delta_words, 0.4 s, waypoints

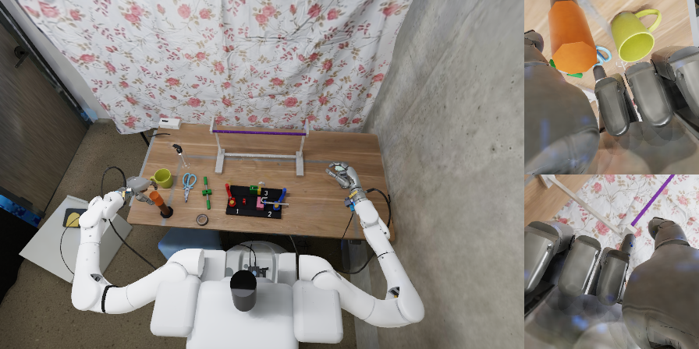R 306 1071 668, -84 28 46, -53 -30 -79, 22, tips -59 -145 235, -56 -174 235, -29 -143 139, -8 -144 135, 11 -149 126. L -525 1205 592, 0 100 0, -5 0 100, 65, tips -72 130 222, -72 208 223, -33 154 124, -12 156 120, 8 162 113. Camera 1420, 0 86 51, 100 0 0

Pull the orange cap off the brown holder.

R right 0 open 2i500500500r500500500 L down 12 away 2 tipaway 0 open 3t500500500i500500500
